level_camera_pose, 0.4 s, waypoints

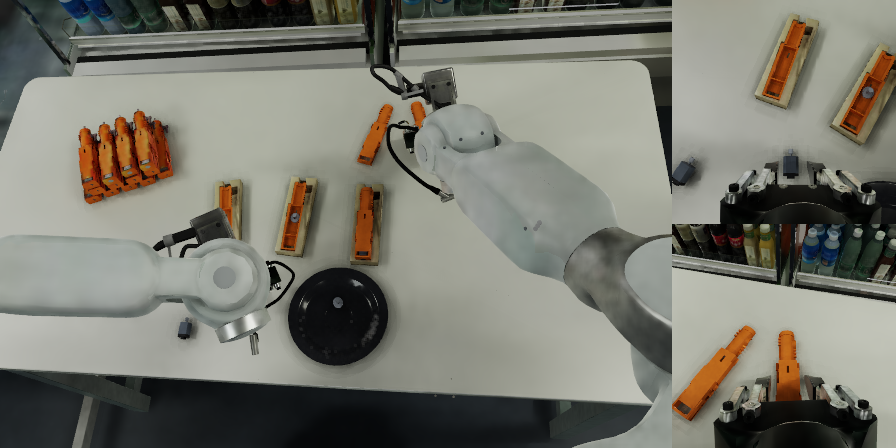R 38 858 579, -10 79 60, 99 1 16, 39. L -240 846 303, -14 94 32, 92 0 40, 33. Camera 872, -12 90 43, 99 13 0
R509714395490579560599501516039 L440712326486594532592500540033

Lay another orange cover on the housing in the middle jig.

R510714395490579561599500515012 L440713326486594531592501540033
